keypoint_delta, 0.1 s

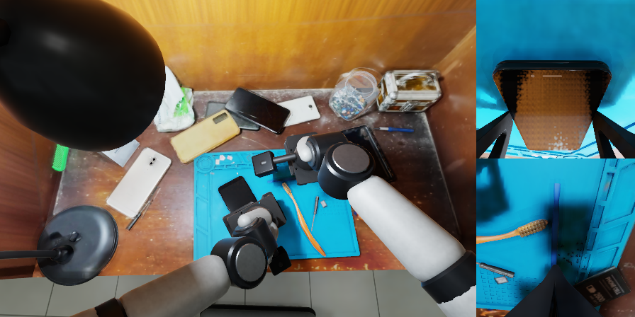R 131 579 195, 0 100 0, -17 0 99, 0. L 17 613 103, -16 94 29, -88 0 -48, 69. Camera 635, -1 93 37, 100 1 0

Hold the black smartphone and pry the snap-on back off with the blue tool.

R500500500500500500500500500 L500500500517500510483500490
